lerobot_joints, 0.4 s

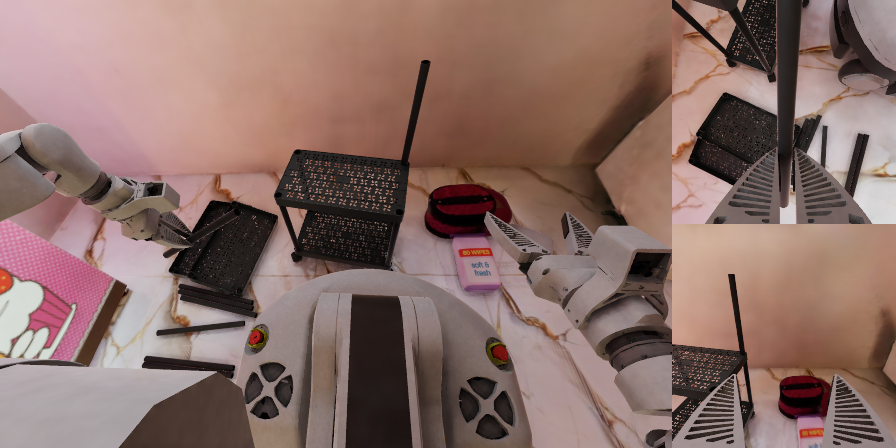R joints -127 3 9 -164 4 -17 6, 339 -263 538, 94 -1 -35, 0 -100 2, 119. L joints 85 75 -26 -105 3 20 -73, 369 475 376, 14 -12 -98, -96 -24 -11, 17. Base. Head 5 55. Camera 39 32 950, 56 9 -82, 7 -100 -6
{"right_j1.pos": -127.3, "right_j2.pos": 3.4, "right_j3.pos": 8.7, "right_j4.pos": -163.9, "right_j5.pos": 4.5, "right_j6.pos": -17.0, "right_j7.pos": 6.0, "right_grip.pos": 99, "left_j1.pos": 85.5, "left_j2.pos": 74.7, "left_j3.pos": -25.8, "left_j4.pos": -105.4, "left_j5.pos": 3.3, "left_j6.pos": 19.9, "left_j7.pos": -73.3, "left_grip.pos": 14, "forward.pos": 0.0, "left.pos": 0.0, "turn_left.pos": 0.0, "pan.pos": 5.5, "tilt.pos": 55.4}

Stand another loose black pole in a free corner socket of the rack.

{"right_j1.pos": -127.3, "right_j2.pos": 3.4, "right_j3.pos": 8.7, "right_j4.pos": -163.9, "right_j5.pos": 4.5, "right_j6.pos": -17.0, "right_j7.pos": 6.0, "right_grip.pos": 99, "left_j1.pos": 73.9, "left_j2.pos": 83.3, "left_j3.pos": -21.7, "left_j4.pos": -101.2, "left_j5.pos": -14.4, "left_j6.pos": 24.3, "left_j7.pos": -73.9, "left_grip.pos": 0, "forward.pos": 0.0, "left.pos": 0.0, "turn_left.pos": 0.0, "pan.pos": 5.5, "tilt.pos": 55.3}
